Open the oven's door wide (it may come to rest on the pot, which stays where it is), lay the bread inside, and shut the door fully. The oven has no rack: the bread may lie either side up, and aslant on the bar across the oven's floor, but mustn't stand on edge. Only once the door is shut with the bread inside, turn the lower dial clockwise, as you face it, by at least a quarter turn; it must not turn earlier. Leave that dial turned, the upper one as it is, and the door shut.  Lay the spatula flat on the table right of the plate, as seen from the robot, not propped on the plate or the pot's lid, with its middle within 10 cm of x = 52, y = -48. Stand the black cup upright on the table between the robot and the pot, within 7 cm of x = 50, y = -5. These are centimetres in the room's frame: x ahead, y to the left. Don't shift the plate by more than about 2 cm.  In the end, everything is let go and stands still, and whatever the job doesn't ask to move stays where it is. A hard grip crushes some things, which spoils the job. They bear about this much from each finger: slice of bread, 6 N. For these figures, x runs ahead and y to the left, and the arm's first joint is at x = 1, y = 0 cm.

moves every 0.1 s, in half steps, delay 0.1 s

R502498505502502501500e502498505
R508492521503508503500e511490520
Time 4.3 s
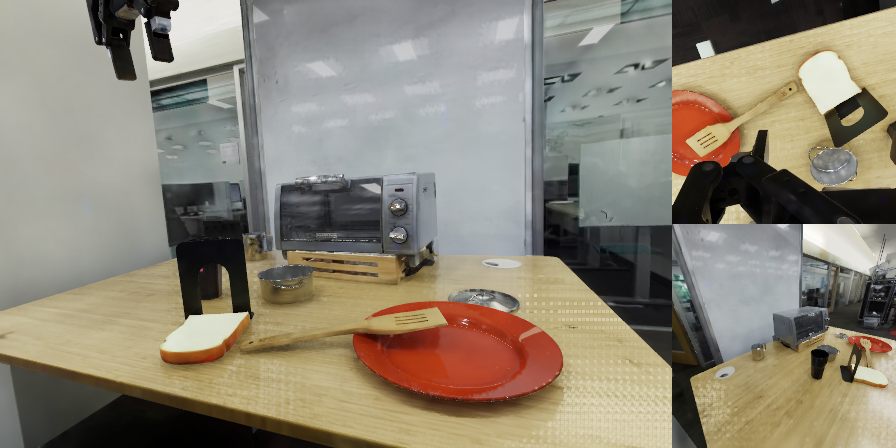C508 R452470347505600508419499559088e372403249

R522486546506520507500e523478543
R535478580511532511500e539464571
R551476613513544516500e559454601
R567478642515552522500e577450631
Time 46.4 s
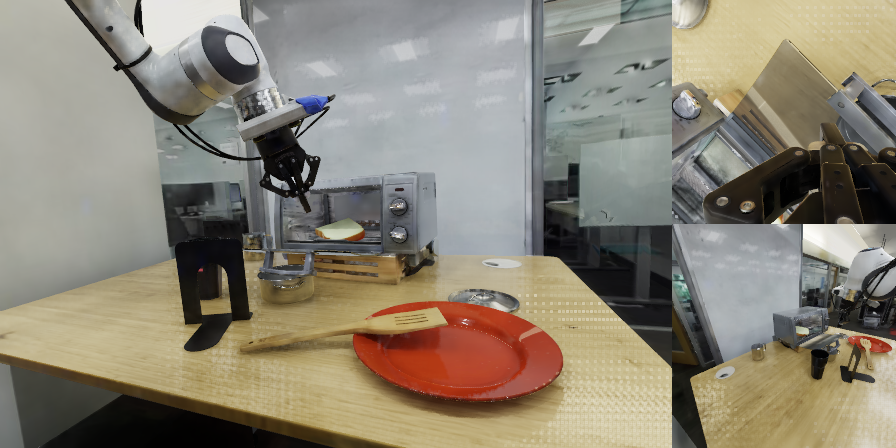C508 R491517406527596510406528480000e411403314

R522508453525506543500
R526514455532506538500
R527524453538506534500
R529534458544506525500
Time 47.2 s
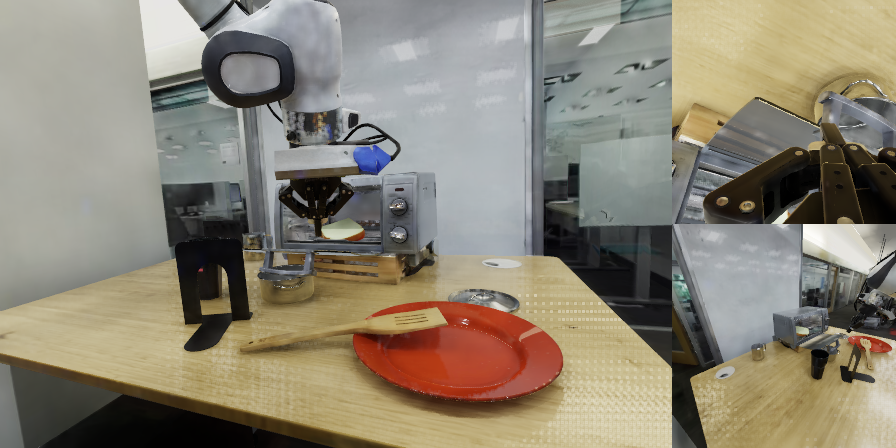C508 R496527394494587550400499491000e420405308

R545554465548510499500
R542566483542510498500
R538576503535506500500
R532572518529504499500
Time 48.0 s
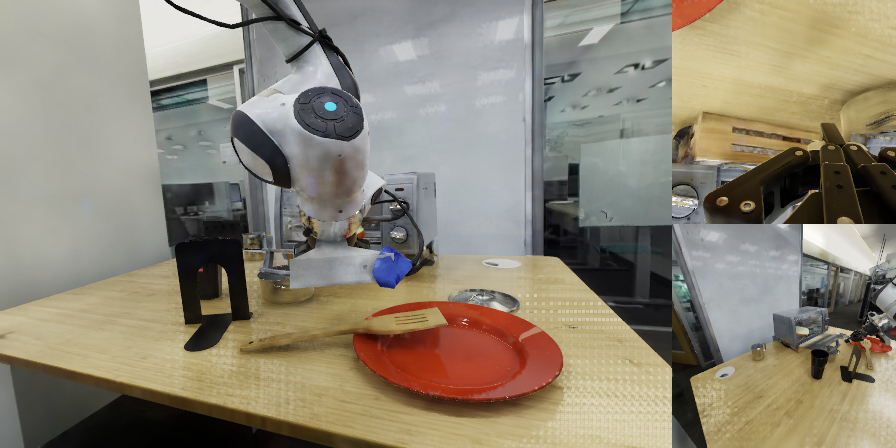C508 R501545397495567574400498496000e435414311

R534432537509522515500
R539396532511532524500
R535376530513538530500
R537364540518540534500
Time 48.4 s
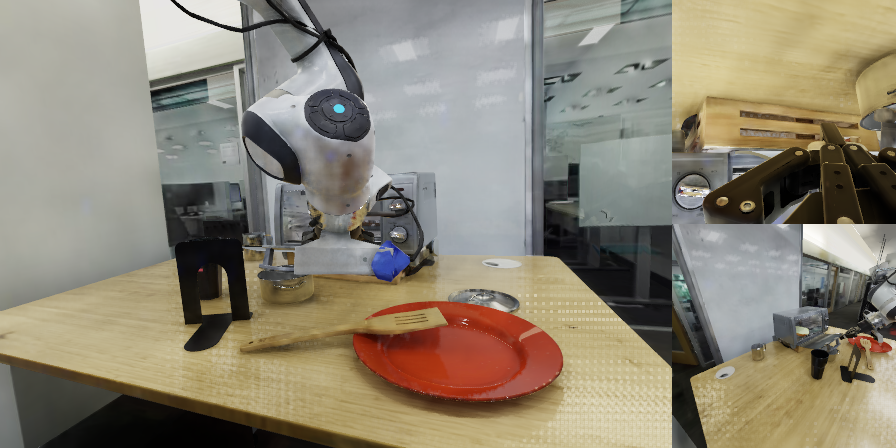C508 R504538403497564577401488506000e435415311

R540358550520542535500
R546364561519542537500
R550376567519542537500
R554394573519540537500
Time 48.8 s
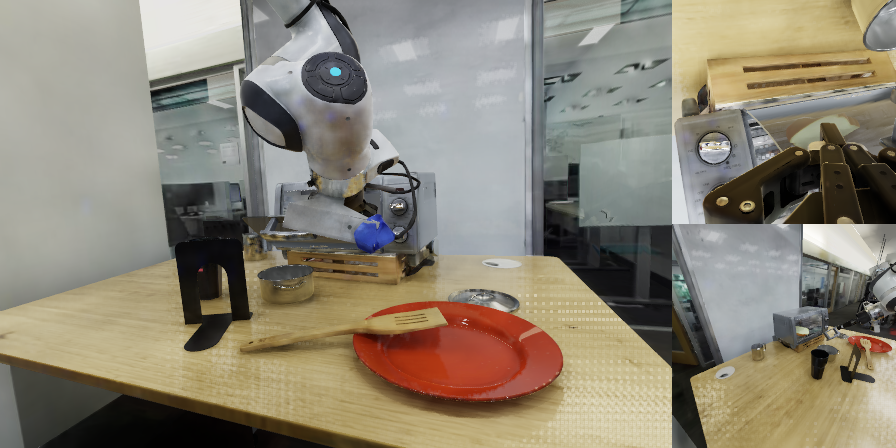C508 R508522411501557582408469523000e432412310

R556410576518540534500
R550434561513532525500
R555450565511532524500
R560464569510534526500
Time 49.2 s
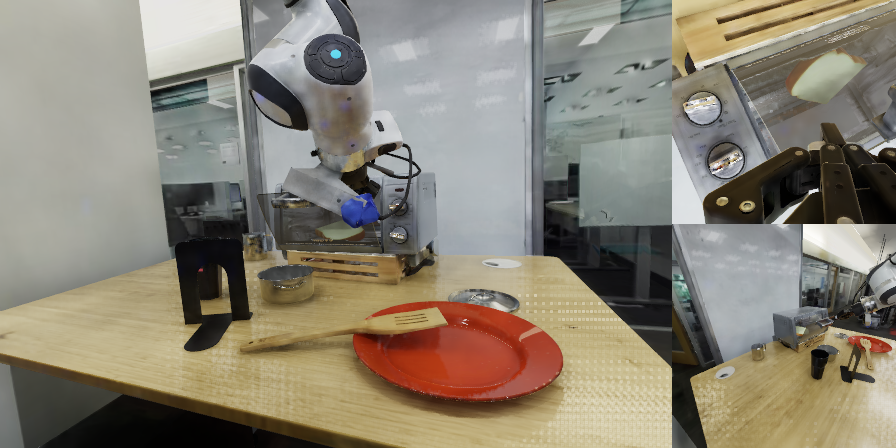C508 R512511421506550587418453532000e431412312

R555478560508530523500
R555488560508528521500
R553494555507524518500
R552500551506524518500
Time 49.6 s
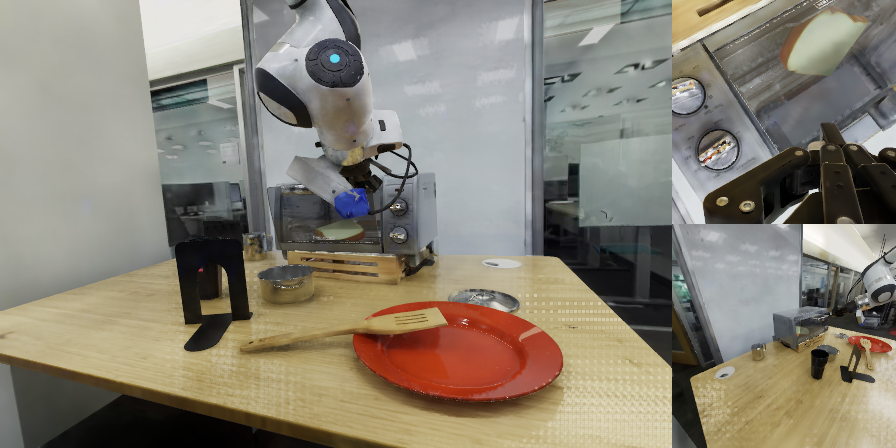C508 R516508430510546588428442538000e433415315

R548502540503520514500
R544504534502518512500
R541506526502516510500
R538506523501516509500
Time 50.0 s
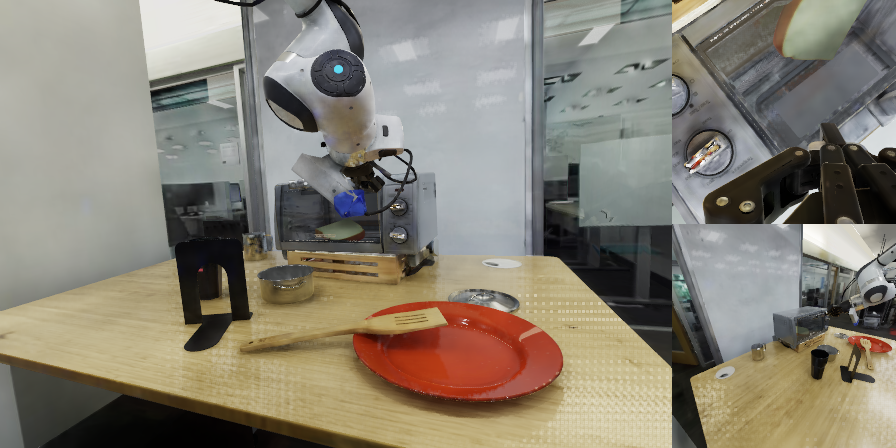C508 R519507435512544589434437540000e435418318

R538506518501516507500
R536506518499514506500
R534506517499514506500
R533504514499514508500
